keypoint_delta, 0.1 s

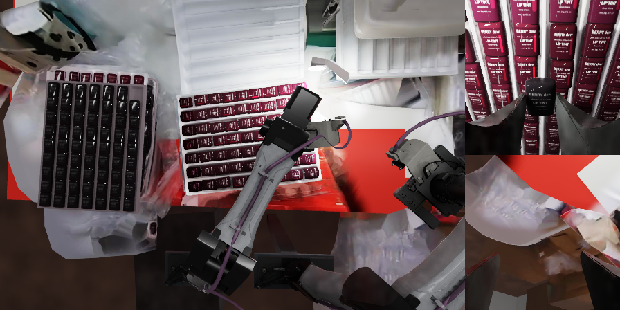R 393 658 -68, -1 100 -2, 69 2 73, 87. L 81 769 72, 26 96 8, 12 4 -99, 30. Camera 939, -6 100 4, 100 6 0

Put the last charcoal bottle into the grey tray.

R500500500497500497503500503 L487484514507498518502496506
